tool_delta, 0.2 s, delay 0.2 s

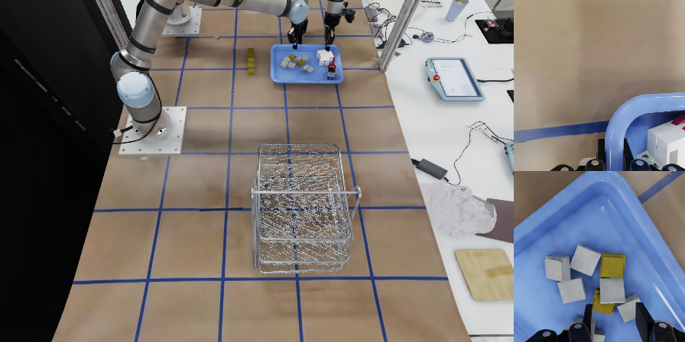R 182 893 1181, 8 99 -7, 58 1 81, 42. L 343 967 1249, -1 96 -26, -2 -26 -96, 16. Camera 988, -1 87 49, 100 1 0

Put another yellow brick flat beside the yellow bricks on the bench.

R500503501501499498501 L500500500500500500484
